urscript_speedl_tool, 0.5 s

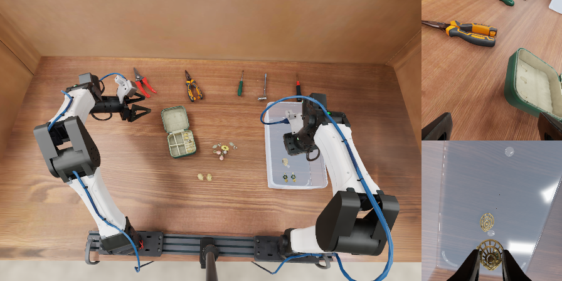R 279 747 270, 3 100 9, 98 -4 18, 19. L -244 762 448, 82 48 30, 44 -20 -88, 68. Camera 857, 0 93 37, 100 0 0

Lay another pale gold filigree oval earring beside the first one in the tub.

speedl(in_tool([-0.018, 0.029, 0.154, 0.03, -0.16, 0.08]), a=5) # right
rq_move(213) # right
speedl(in_tool([0.000, 0.000, 0.000, 0.00, 0.00, 0.00]), a=5) # left
rq_move(70) # left
